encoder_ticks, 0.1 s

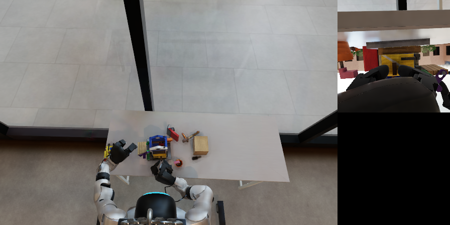R joints -40 -22 116 35 -91 76 -24, 281 -8 58, 96 8 -26, -6 100 6, 17, tips -20 76 127, -19 98 122, -51 43 53. L joints -32 31 -16 55 84 -41 79, 342 134 103, 55 -61 -57, 17 -58 79, 25, tips 20 65 126, 15 92 124, 47 33 51. Camera 31 -30 1110, 45 -1 -89, 0 -100 2
1596,1793,3365,2446,1011,2917,1775,17,-20,76,127,-19,98,122,-51,43,53,1687,2402,1861,2678,2999,1586,2942,25,20,65,126,15,92,124,47,33,51

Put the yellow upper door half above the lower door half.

1588,1780,3396,2417,954,2940,1844,23,-20,77,127,-19,97,121,-51,43,53,1687,2402,1861,2678,2999,1586,2942,29,20,65,126,15,92,124,47,33,51
